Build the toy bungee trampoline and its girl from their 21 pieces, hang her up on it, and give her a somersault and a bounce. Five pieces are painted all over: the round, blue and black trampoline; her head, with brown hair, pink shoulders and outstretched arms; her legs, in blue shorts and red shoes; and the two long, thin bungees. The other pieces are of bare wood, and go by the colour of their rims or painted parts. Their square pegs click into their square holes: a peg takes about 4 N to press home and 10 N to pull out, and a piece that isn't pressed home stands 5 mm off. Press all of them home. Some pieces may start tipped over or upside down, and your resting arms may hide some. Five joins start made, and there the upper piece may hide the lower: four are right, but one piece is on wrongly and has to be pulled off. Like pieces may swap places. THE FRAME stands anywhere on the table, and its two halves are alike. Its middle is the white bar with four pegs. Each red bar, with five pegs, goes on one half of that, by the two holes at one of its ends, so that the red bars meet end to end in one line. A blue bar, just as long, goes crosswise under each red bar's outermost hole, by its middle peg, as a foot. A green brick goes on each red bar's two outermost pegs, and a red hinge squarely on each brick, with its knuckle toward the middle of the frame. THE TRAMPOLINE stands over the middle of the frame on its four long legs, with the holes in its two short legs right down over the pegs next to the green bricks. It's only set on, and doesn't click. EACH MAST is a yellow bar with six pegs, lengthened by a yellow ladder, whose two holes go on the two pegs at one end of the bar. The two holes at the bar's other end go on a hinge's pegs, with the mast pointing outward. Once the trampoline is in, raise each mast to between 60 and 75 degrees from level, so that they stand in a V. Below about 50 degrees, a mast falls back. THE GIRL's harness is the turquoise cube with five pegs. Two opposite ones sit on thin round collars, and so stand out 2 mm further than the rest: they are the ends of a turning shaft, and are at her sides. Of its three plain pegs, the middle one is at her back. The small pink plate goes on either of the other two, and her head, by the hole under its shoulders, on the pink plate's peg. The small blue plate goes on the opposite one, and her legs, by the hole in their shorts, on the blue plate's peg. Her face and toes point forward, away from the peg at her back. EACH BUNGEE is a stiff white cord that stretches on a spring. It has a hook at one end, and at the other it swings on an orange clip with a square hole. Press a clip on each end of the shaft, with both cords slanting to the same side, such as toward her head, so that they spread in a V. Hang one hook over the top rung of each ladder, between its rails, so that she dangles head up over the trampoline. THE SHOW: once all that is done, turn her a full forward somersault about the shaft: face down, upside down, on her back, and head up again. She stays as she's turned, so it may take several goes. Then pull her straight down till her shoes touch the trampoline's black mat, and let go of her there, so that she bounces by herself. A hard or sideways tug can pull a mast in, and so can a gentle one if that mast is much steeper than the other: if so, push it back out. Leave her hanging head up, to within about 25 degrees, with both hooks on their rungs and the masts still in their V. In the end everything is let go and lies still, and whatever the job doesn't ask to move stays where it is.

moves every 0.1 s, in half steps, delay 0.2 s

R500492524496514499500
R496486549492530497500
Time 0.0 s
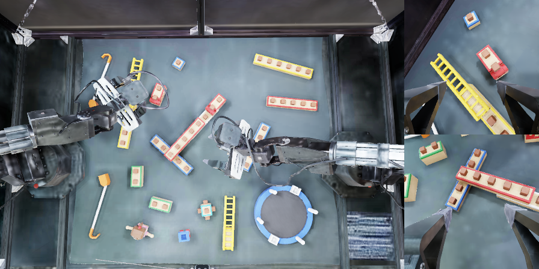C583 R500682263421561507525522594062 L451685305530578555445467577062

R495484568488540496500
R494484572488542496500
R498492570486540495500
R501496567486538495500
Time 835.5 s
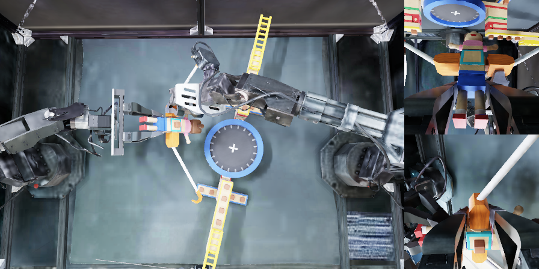C583 R478660287430571500571570501021 L475654276593536500500500400030

R491488481 L502498497
R491486481 L502498497
R491488481 L501496498
R491488481 L501496498
R491488481 L502498497
R495482479 L503496500
R498476476 L503494500500500497490
R494480474 L502492504
R491486471499494504490 L501494506501498498490
R488492472498494503490 L501498508
R488494476 L500500507
R489494477 L500500507502498501490
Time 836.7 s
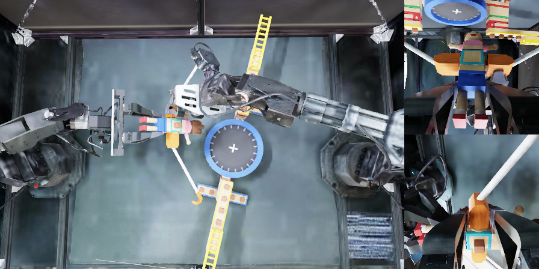C583 R478659286430571499571570501021 L475653276594535499499499400030

R490492476 L500502507
R490490476496498505490 L498502506
R490486476496498505490 L501502506
R489484475 L501500506
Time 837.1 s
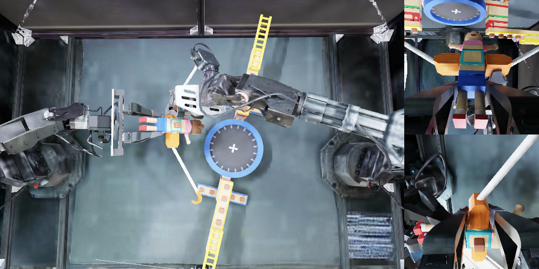C583 R478659286430571499571570501021 L475653276594535499499500400030

R489482475 L501500506
R486484478 L502498504
R485486477 L502496504
R484490478500496503490 L501496506
R484494478 L501496506
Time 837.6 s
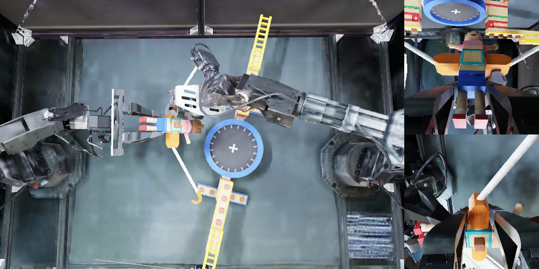C583 R478659286430571498571570501021 L475653276594535500499500400030

R487496481 L501498508
R490496480 L501498508
R492494480 L500500507
R494490481 L500502507
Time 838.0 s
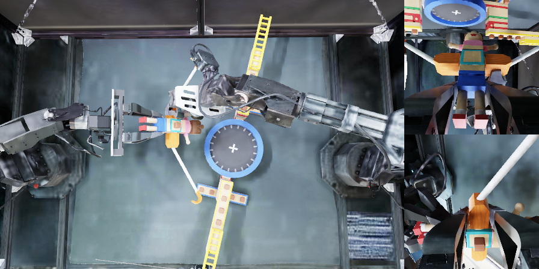C583 R478660285430571498571570501021 L475653276593536499499500400030

R494486478498498506490 L500500507
R494484478498498506490 L501500506
R491480479 L501498506
R489480477 L501498506
R486480478 L503498507
